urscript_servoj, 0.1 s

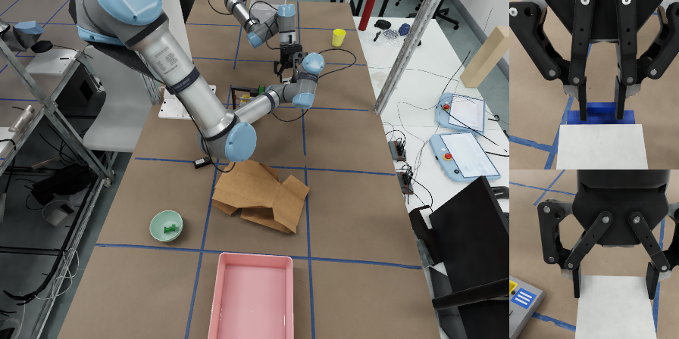R joints 46 -47 72 -41 142 -23, 528 -47 162, -14 57 -81, 97 26 1, 30. L joints -38 -132 -86 -124 -118 -1, 512 18 148, 12 -45 -88, -97 -25 0, 78. Camera 413 -1115 1010, -4 57 -82, 100 6 0
servoj([0.8020, -0.8131, 1.2647, -0.7225, 2.4722, -0.3994]) # right
rq_move(167) # right
servoj([-0.6586, -2.3044, -1.4966, -2.1576, -2.0508, -0.0207]) # left
rq_move(27) # left

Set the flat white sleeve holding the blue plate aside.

servoj([0.7988, -0.8103, 1.2613, -0.7174, 2.4700, -0.3959]) # right
rq_move(241) # right
servoj([-0.6580, -2.3049, -1.4963, -2.1585, -2.0516, -0.0204]) # left
rq_move(56) # left
